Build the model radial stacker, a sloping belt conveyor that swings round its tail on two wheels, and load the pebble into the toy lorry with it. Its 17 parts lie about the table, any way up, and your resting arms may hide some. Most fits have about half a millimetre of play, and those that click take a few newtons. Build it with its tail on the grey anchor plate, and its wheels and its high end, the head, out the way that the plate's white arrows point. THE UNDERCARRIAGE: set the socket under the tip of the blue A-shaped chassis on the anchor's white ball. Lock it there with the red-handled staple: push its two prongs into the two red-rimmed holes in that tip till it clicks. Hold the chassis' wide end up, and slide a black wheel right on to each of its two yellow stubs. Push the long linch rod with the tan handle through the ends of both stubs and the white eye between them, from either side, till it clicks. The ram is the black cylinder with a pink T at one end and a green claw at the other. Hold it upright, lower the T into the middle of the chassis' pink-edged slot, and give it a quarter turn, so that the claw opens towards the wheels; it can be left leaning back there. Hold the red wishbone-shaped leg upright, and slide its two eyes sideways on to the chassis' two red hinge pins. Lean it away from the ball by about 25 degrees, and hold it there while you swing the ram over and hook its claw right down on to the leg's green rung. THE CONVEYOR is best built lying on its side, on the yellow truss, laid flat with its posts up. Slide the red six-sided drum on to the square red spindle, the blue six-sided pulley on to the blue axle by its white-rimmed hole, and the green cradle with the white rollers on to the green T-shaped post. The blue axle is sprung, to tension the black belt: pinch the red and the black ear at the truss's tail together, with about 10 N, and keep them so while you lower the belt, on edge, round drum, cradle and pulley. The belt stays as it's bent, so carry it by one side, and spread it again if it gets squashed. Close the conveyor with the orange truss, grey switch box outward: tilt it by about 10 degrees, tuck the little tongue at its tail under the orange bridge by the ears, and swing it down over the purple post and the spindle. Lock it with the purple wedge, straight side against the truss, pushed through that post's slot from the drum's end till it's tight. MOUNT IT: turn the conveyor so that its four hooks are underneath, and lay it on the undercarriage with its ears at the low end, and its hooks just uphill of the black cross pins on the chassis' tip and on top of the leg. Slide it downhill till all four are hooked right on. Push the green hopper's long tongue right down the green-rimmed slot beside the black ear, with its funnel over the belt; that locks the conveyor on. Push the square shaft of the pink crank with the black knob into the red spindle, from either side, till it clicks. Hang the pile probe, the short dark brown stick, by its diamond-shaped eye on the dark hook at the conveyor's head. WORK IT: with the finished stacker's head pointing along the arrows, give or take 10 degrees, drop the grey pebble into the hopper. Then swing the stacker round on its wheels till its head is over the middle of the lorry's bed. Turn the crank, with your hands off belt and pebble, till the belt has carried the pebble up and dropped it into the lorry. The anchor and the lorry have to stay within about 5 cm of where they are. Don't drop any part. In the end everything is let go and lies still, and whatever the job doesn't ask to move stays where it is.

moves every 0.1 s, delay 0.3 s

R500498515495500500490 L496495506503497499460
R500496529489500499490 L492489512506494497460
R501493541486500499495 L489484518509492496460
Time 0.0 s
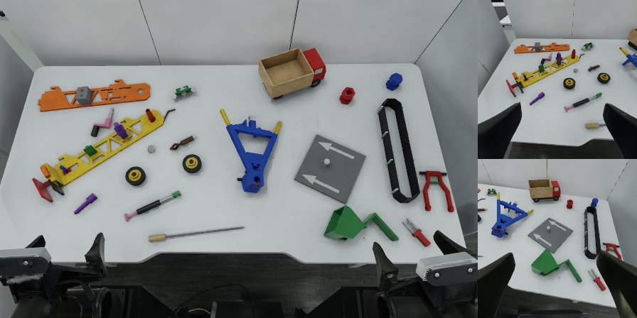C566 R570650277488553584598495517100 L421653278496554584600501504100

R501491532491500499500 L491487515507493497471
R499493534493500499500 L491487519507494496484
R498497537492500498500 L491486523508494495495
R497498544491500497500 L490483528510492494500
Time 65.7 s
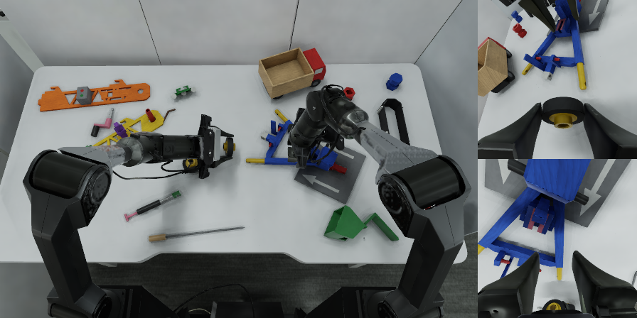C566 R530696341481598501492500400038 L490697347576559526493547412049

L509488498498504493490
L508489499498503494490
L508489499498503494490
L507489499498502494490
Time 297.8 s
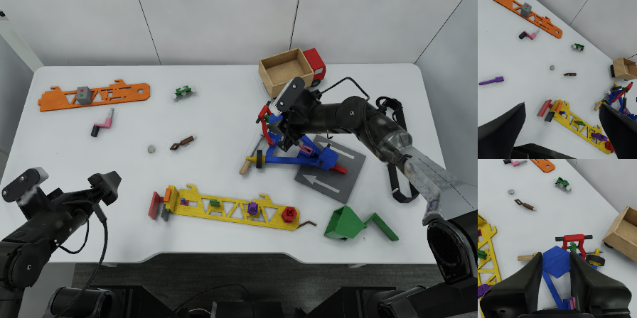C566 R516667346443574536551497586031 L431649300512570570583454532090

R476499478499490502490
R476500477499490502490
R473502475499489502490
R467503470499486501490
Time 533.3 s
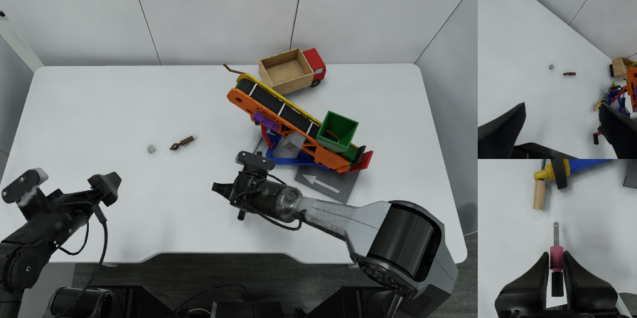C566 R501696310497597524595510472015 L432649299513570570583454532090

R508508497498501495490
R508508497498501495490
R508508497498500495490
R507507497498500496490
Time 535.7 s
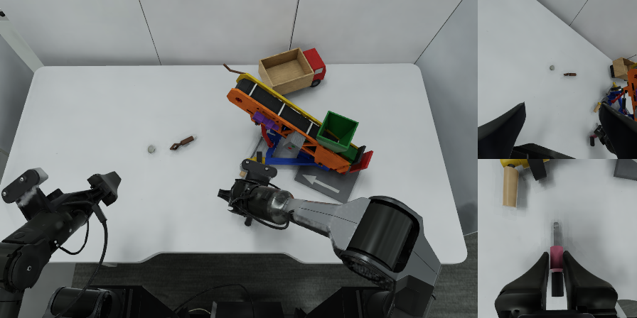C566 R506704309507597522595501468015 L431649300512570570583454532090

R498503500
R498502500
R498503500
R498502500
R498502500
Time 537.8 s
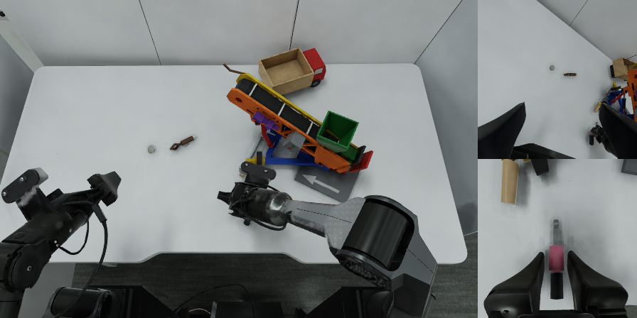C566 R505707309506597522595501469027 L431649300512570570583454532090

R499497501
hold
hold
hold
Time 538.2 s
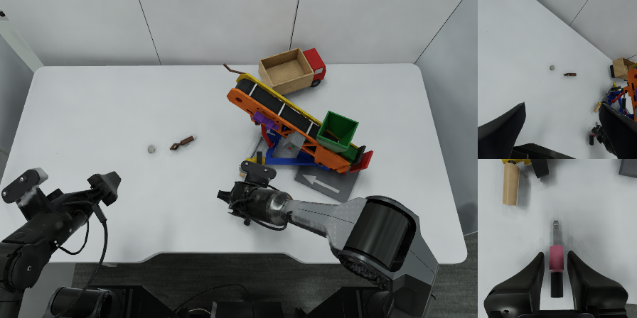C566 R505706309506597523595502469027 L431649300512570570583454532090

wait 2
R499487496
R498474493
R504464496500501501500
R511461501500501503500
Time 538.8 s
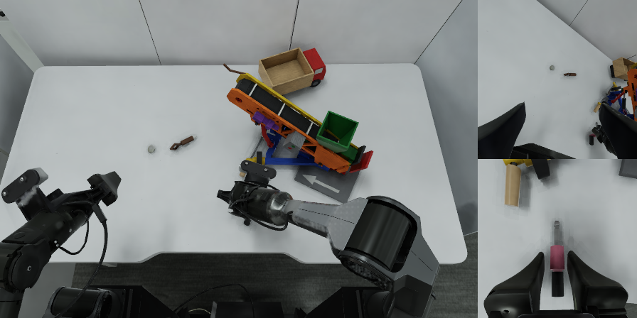C566 R505705309506597523595502469027 L431649300512570570583454532090

R512471502500501503500
R519474506500502504540 L509502508497504501460
R526476508500503505540 L519504515494508502460
R532475510500504506540 L526503521492511503465
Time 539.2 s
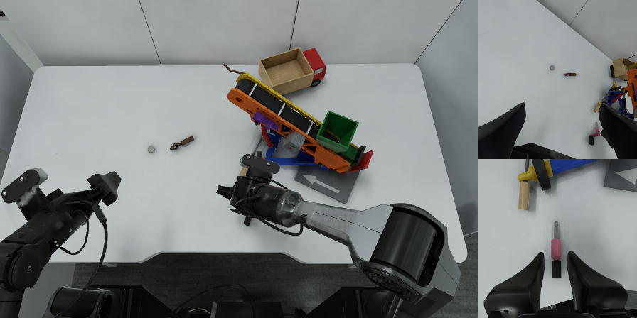C566 R506693309504597525595505469027 L431649300512570570583454532090

R524484506499503504530 L519498517496508502484
R524484505500503504517 L522500517496508503494
R527482504500503505505 L527503518495510504500
R532478505501503506500 L533505521494511504500
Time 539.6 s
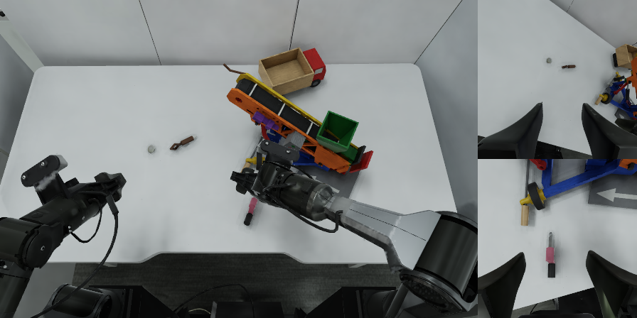C566 R513683312498596528593512466079 L437652303516576562586458529044

R524484503501502504500 L524502516496508503500
R525485501502502504500 L526504513497508503500
R529484500502502505500 L531508513496509504500
R534480500503503506500 L537510514495510505500
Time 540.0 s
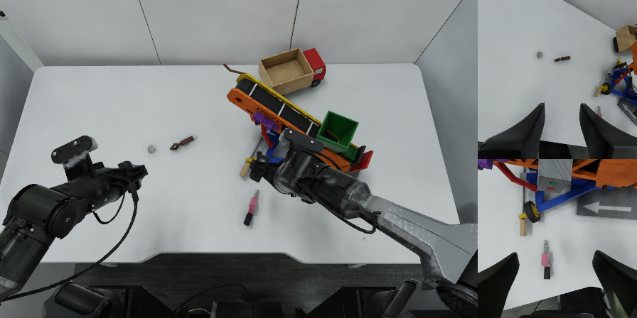C566 R521676315493595530591518463090 L445654309519582554591465521041

R525486500502502504500 L528506512497507503500
R525487497503502504500 L528508509497507503500
R529486495504503504500 L531510507498508503500
R535482494505503505500 L537513507497510504500
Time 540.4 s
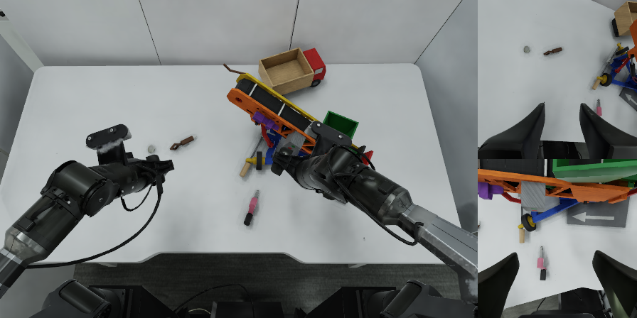C566 R531669316489593534589524462090 L455659313520587546595471514041

R525487496504502504500 L528509506498508503500
R525488493504502504500 L528510504498507504500
R528488490506502504500 L531512502498508504500
R534485488507503504500 L537517501498509505500
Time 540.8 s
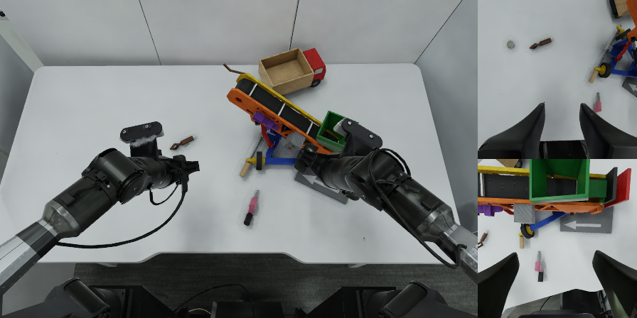C566 R540662315486590541586531460090 L465664314519590539597477506041

R525489491506502503500 L527512501499507503500
R524490489507502503500 L527512499499507503500
R527490485508503502500 L530514497499507504500
R531488482511504502500 L535518496498509505500
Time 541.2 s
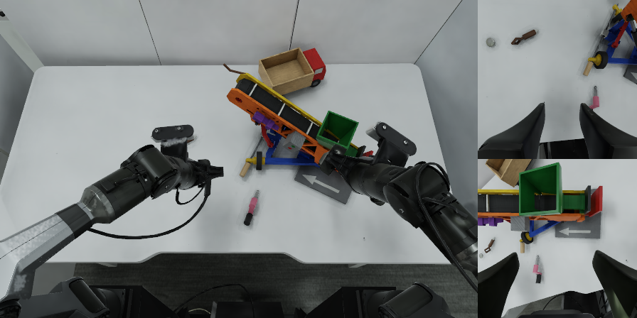C566 R550656312484586548584538460090 L474670314517593533598483497041

R522492487508503502500 L526513497499506503500
R521494485509503501500 L525513495499506503500
R521494482510503500500 L527516493499507503500
R524494480512504500500 L531519491499508504500
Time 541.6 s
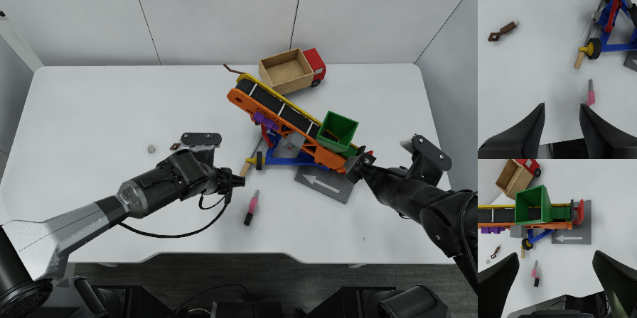C566 R559651307485580558581544461090 L484677313515595529599488488041

R518495485510503499500 L525514493499507503500
R509499492505501499500 L521511494500505502500
R501501498 L517509495500504502500
R500503500 L516509494500504502500
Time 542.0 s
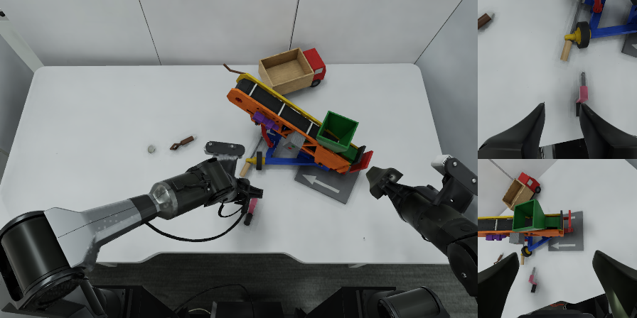C566 R567648301488572568580548463090 L492684310512596525598493480041

R499503501 L514507495501504501500
R499503501 L512504497501503501500
R498503501 L510502498
R498503501 L509501499500501500500
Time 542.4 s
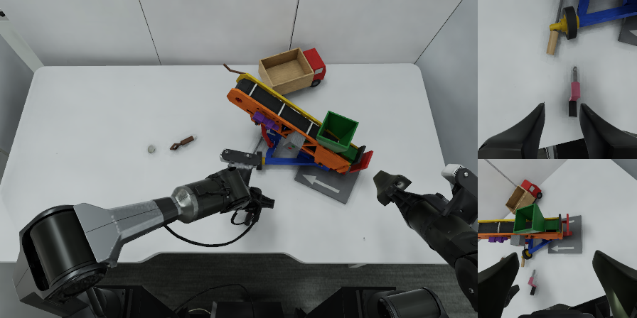C566 R569647299489569571580549465090 L497689307510597523597497474041

R499502501 L508501499500501500500
L509501499500502500500
R499499501 L509501498
L507499499
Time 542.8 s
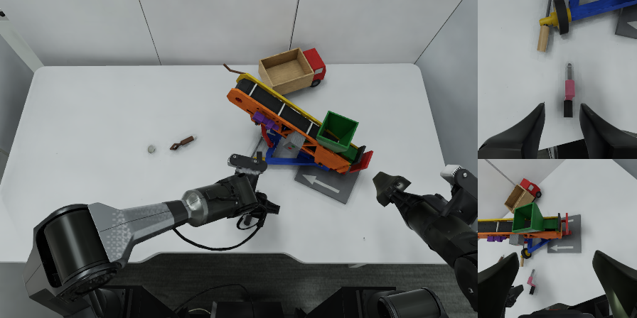C566 R569648299489570570580549465090 L499691306509597523596498472041

L505497500
L504496501
L503495502
L502496501
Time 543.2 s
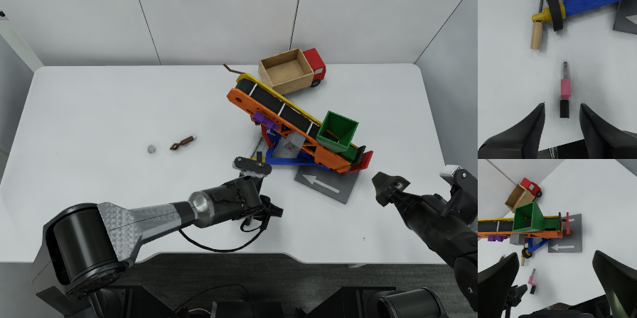C566 R569648299488570571580549465090 L501693305508597522595499470041

L501497501
L500498501
hold
hold
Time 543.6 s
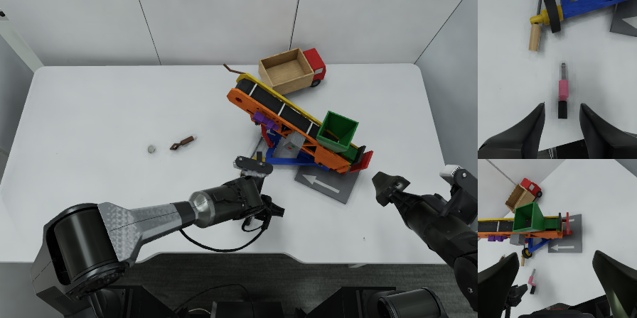C566 R569648299488570571580549465090 L501693305509597523595498470041

hold
L502508503501501501500
L504515504
L504516504
L503518504
L503517504
L502517504
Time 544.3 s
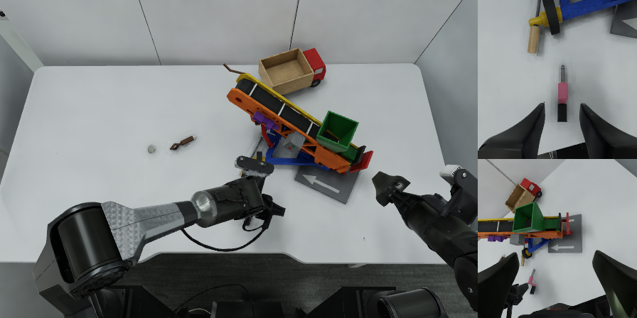C566 R569648299488570571580549465090 L502694306509597523595499470041

L500514503
L500513503
L499512503
L498513503
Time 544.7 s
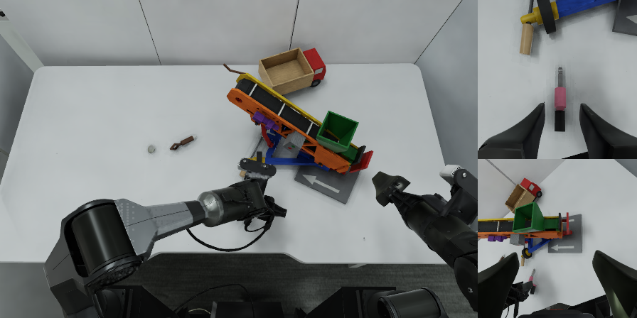C566 R569648299488570571580549465090 L503699307509597524595499469041

L498512502
L497511502
L497511502
L496509502500500501483
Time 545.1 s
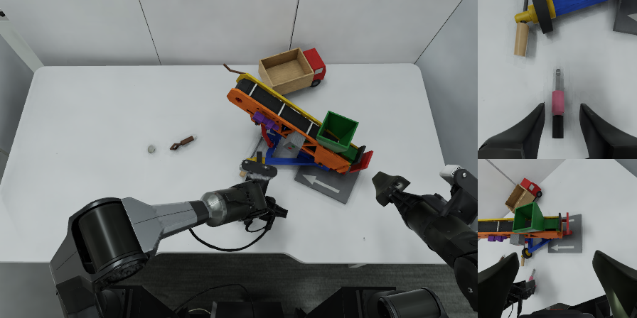C566 R569648299488570571580549465090 L504701307510597524595498468041

L496507501499500501483
L495506501499499501491
L495506500
L495506500
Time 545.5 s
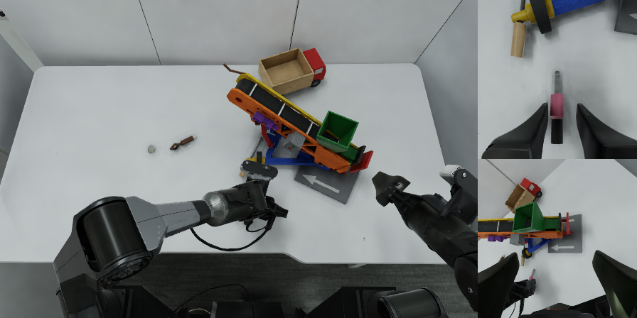C566 R569648299488570571580549465090 L505703308510597524595498468030

L496505499
L497504499499500501475
L498502499500500501475
L499501499500500500485
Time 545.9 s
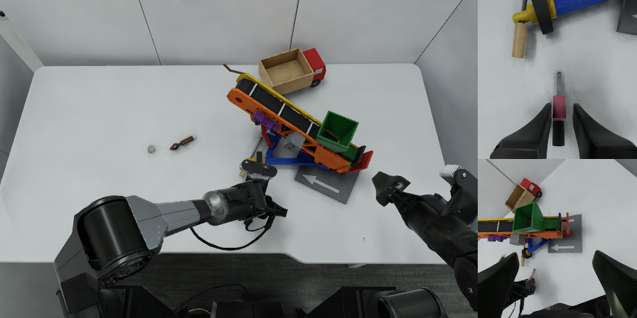C566 R569648299488570571580549465090 L504703308509597524595499469025

L499501499500500500486
L499501499500500500486
hold
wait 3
L499488499
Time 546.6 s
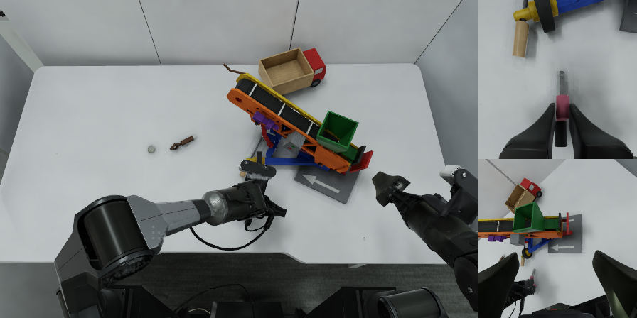C566 R569648299488570571580549465090 L504704308509597524595499469016

L499476499
L495465508503502501490
L493456517507504500490
L496460519508504498490
R498500508500502501464 L494461524511505498490
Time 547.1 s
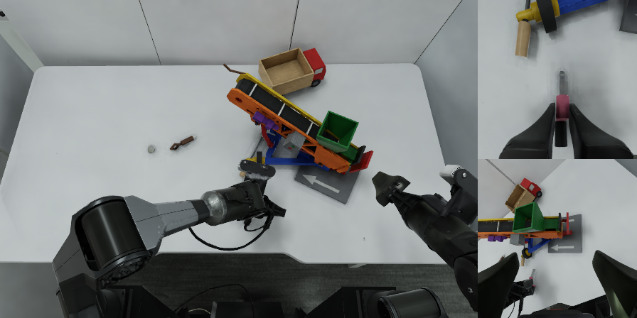C566 R569648299488570571580549465090 L503702308509597524595499469016

R496500515500505502464 L491460528513506499490
R495499520501506503478 L488459530514507500490
R486501524500503502500 L484459530515507501490
R476503526499499501500 L482459529515507501490
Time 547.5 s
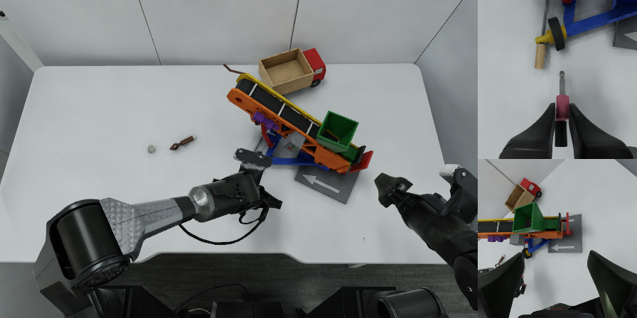C566 R568648300488570570579550464067 L501692313510595530594501466016

R470504525498497500500 L482459527515506501490
R468506524498497499500 L483458527516506501490
R466507522498496499500 L483456526516506501490
R466508521498496499500 L483457525516506501490
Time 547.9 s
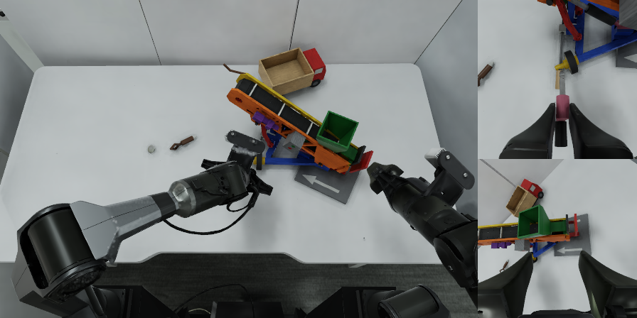C566 R563649307488571569576551461055 L495682321512590543591507460016

R465510520498496498500 L482455524517506502490
R464511519498496498500 L481455523517506502490
R465512518498497497500 L481455521517506502490
R467514519498498497500 L479454520517506503490
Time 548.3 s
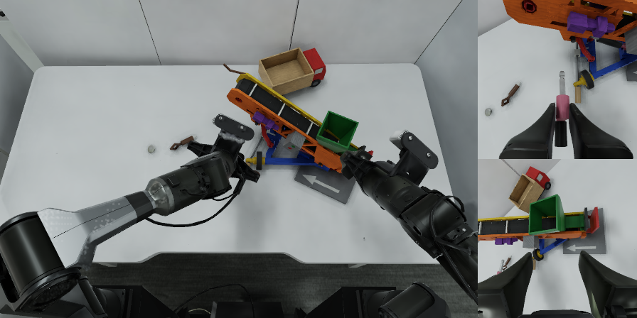C566 R552652314486574566578549462055 L489671329513583555589515457016

R469516519498499497500 L479454518516505504490
R471515518 L480456516515504504490
R479511513500499498500 L486465512512503502490
R484510513500500498500 L492476507508502501490
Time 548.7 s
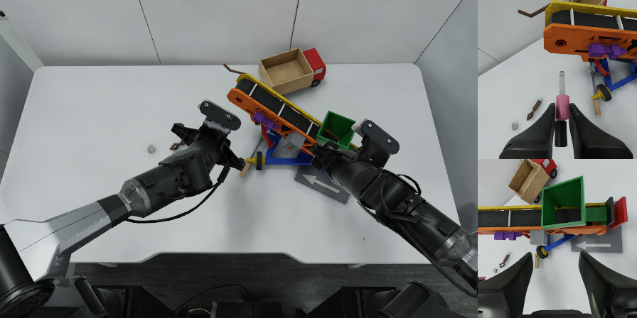C566 R541658321486578561581544462055 L483660335514573567586525455016

R488510513499501498500 L497484504505502500490
R490510512 L499488503503501499490
R491509510500501498500 L500488502503501499490
R493507508 L500488502503501499490
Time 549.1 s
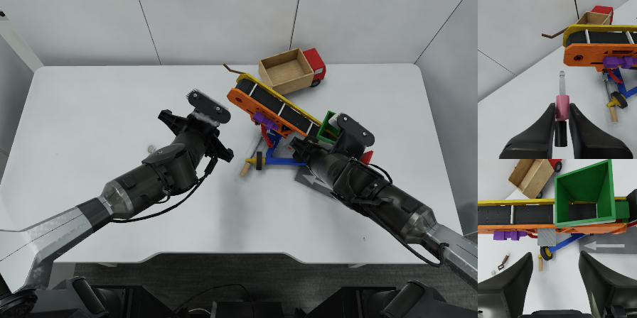C566 R535662325488579560582542461055 L478653338513567573583533455016

R494506507500500498500 L500488502503501499490
R494505507 L500490502
R494505506500500498500 L500492502
R494505506 L501495501
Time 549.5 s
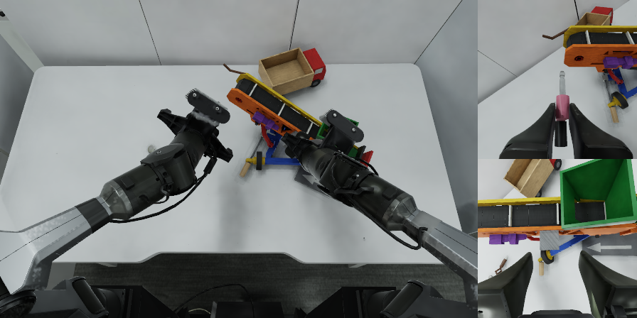C566 R532665329490580559581541459055 L478653338514566573583533455016

R496504505 L501496501
R497502503 L501497501
R498500501 L501498501
hold
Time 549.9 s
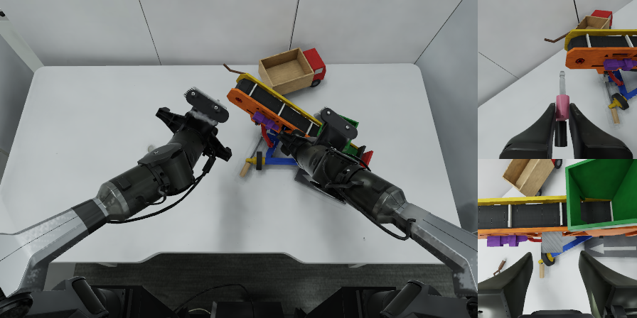C566 R531667331491581558581540458055 L478651339514565574582534454016

hold
hold
hold
hold
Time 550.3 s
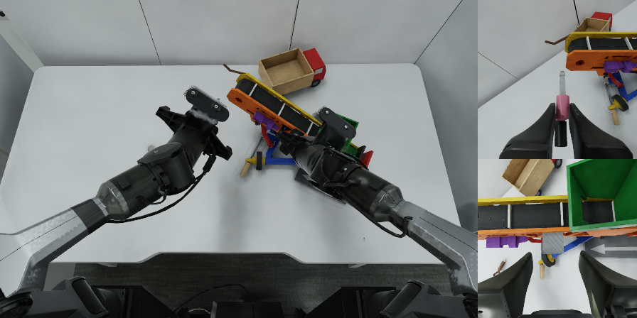C566 R530668331491581558581539458055 L478651339515565575583533455016

hold
hold
hold
R498508506
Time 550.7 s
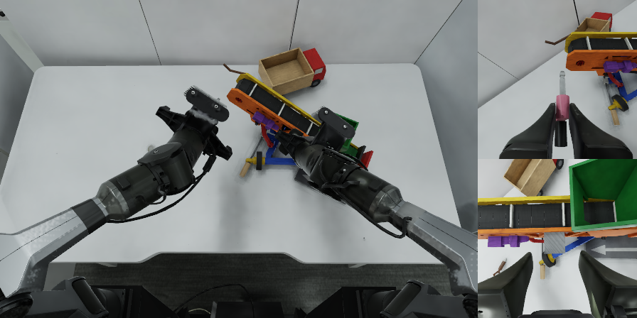C566 R530667331491580559582539458055 L478651339515565575583533455016

R496514511500499499500
R496513511
R497512511
R500510511
R500510511
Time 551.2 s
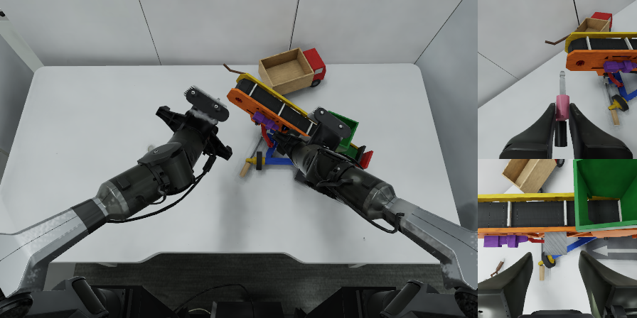C566 R529670333492581559583538459055 L478651339515565575583534455016

R501507508
R501506507
R501506507
R501507508
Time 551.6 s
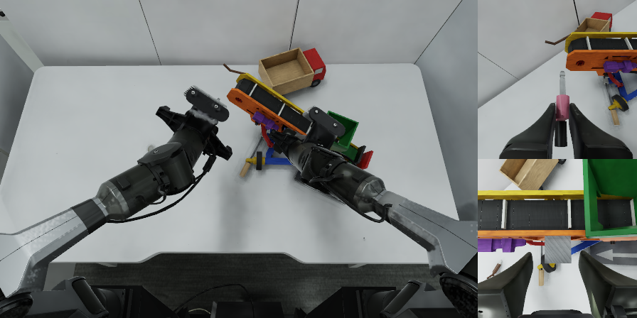C566 R528674335491581559583538460055 L478651339515565575583534455016

R502505507
R502504506
R502503505
R502502504500501501484
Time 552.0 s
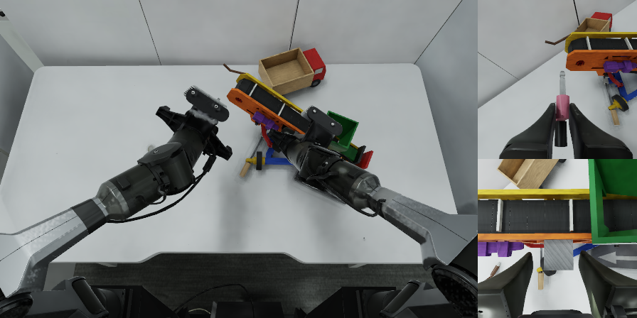C566 R528676337491581559583538460055 L478651339515565575583533455016

R502500503500500501484
R502500502501500500491
R502500502
R502500501
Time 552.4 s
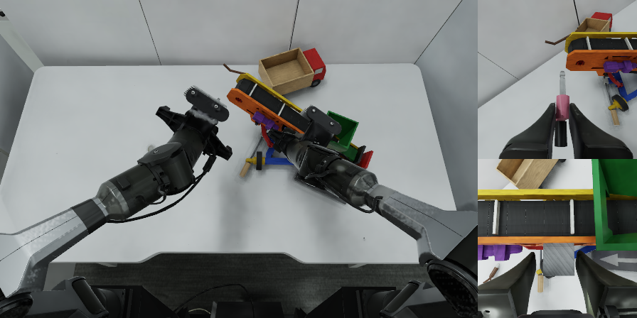C566 R528678338491581559583538460043 L478651339515565575583533455016

hold
R502501500499501500462
R501501499499501500462
R499500500500500500471
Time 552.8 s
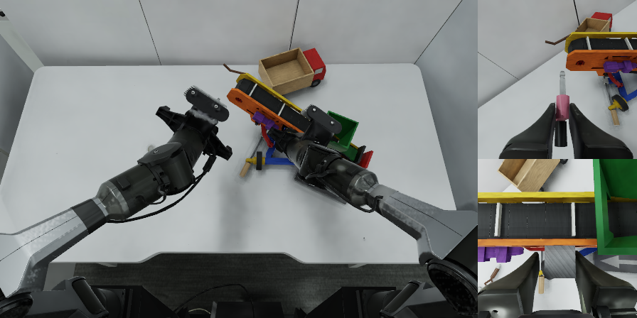C566 R528677339491580559583539460038 L478651339515565575583533455016

R499500500500500500471
R499500499500500500471
hold
hold
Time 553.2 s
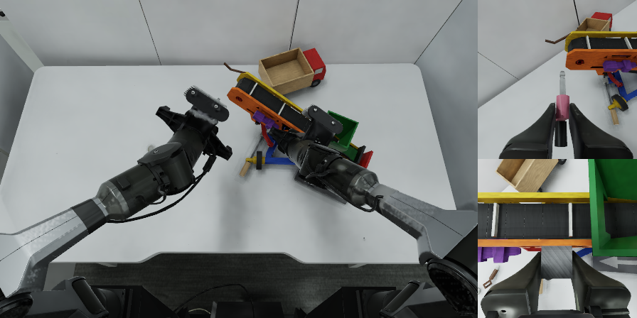C566 R528678339492580559583538460030 L478651339515565575583533455016

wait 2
L507510504500499500490
L513517508
L516522510
L513518507
L512515504500500500490
L512514503
L512514502
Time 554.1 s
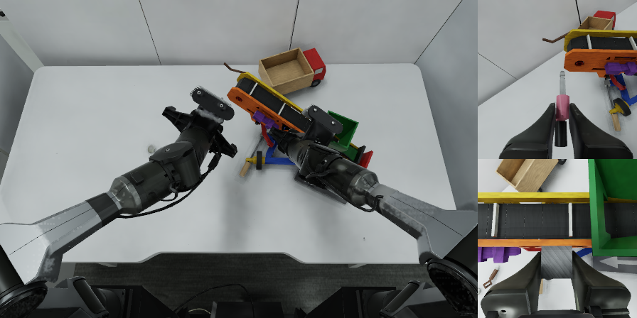C566 R528678339492580559583538460030 L480655342513565575584533457016

L511513501
L509511501
L508510501
L508510501499501500490
